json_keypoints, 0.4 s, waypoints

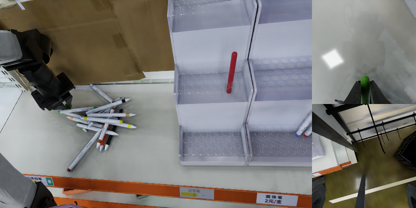R 275 -353 302, 45 1 -89, -1 -100 -2, 90. L 284 494 26, 6 10 -99, 88 -47 0, 9. Camera 57 6 550, 47 35 -81, 37 -91 -18
{"right": {"points": [221.9, -354.2, 409.2, 276.2, -298.0, 302.9, 274.8, -407.5, 300.8]}, "left": {"points": [277.4, 481.9, 145.7, 296.8, 486.7, 26.5, 271.4, 500.4, 26.4]}}

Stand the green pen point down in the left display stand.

{"right": {"points": [221.9, -354.1, 409.3, 276.2, -297.9, 303.1, 274.9, -407.5, 300.9]}, "left": {"points": [264.3, 488.2, 180.9, 301.7, 511.2, 68.8, 285.1, 522.2, 67.3]}}
